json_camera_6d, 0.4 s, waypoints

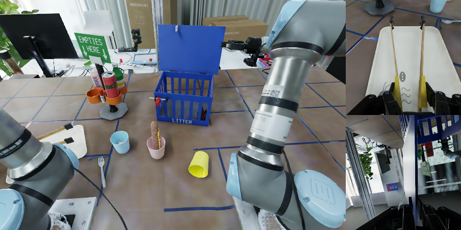R 237 -339 824, -100 -6 6, -9 52 -85, 13. L -649 146 732, 62 33 71, 44 61 -66, 52. Camera 651, -2 -73 -68
{"right": {"position": [0.237, -0.339, 0.824], "rotation": [-0.022, 0.853, 0.522, -0.089, 0.518, -0.851], "gripper": 0.013}, "left": {"position": [-0.649, 0.146, 0.732], "rotation": [0.650, -0.722, -0.237, 0.436, 0.610, -0.662], "gripper": 0.052}}

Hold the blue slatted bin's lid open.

{"right": {"position": [0.237, -0.339, 0.824], "rotation": [-0.021, 0.852, 0.523, -0.090, 0.519, -0.850], "gripper": 0.013}, "left": {"position": [-0.636, 0.160, 0.727], "rotation": [0.644, -0.730, -0.228, 0.453, 0.605, -0.655], "gripper": 0.051}}
